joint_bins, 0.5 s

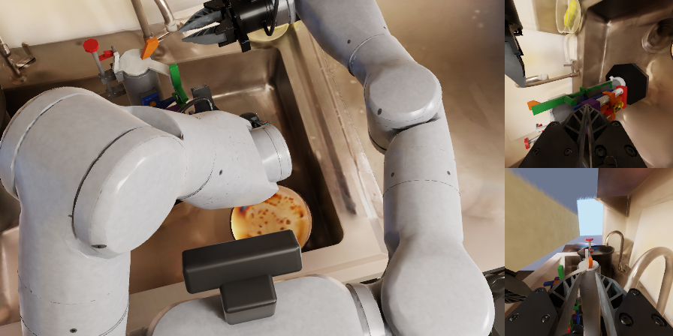R joints -5 -71 -13 -28 96 -8 87, 545 5 402, -11 99 -10, 99 11 -6, 21. L joints -65 -107 48 -119 -141 35 37, 420 24 337, 75 24 -62, -62 -7 -78, 0. Camera -71 19 1115, 43 -9 -90, -21 -98 0

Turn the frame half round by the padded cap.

128 119 128 136 126 119 129 61 160 134 130 141 108 122 172 0
